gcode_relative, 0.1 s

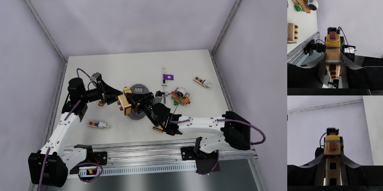R 225 57 285, 83 55 0, -8 12 -99, 31. L 235 102 289, 34 -93 -13, 6 -12 99, 31. Camera -179 4 974, 50 -2 -86, -6 -100 -1

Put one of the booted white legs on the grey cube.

T1 G91 G1 X-5.9 Y5.3 Z1.4 A0.1 B0.5 C2.5 S0.0
T2 G91 G1 X0.0 Y0.0 Z0.0 A0.0 B0.0 C0.0 S0.0
